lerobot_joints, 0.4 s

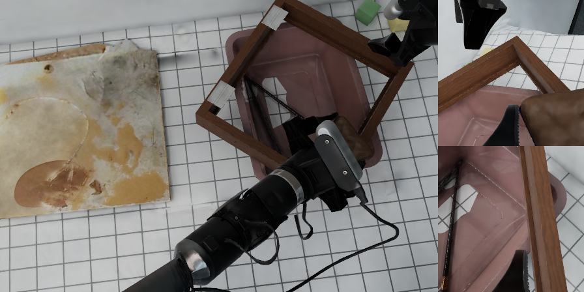R joints -14 112 -101 33 62 -67, 490 -312 203, 48 37 -80, 68 -73 6, 67. L joints -58 111 -81 12 -1 10, 308 -188 219, 47 -78 -41, -87 -35 -34, 76. Camera 96 36 953, 31 -5 -95, -17 -99 0
{"right_j1.pos": -13.8, "right_j2.pos": 112.3, "right_j3.pos": -101.1, "right_j4.pos": 32.8, "right_j5.pos": 62.3, "right_j6.pos": -67.0, "right_grip.pos": 67, "left_j1.pos": -57.7, "left_j2.pos": 110.6, "left_j3.pos": -81.1, "left_j4.pos": 12.2, "left_j5.pos": -1.2, "left_j6.pos": 10.1, "left_grip.pos": 76}

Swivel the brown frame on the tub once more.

{"right_j1.pos": -18.9, "right_j2.pos": 103.2, "right_j3.pos": -91.1, "right_j4.pos": 36.1, "right_j5.pos": 58.0, "right_j6.pos": -74.4, "right_grip.pos": 68, "left_j1.pos": -60.2, "left_j2.pos": 120.6, "left_j3.pos": -92.6, "left_j4.pos": 3.7, "left_j5.pos": 13.8, "left_j6.pos": -5.8, "left_grip.pos": 66}
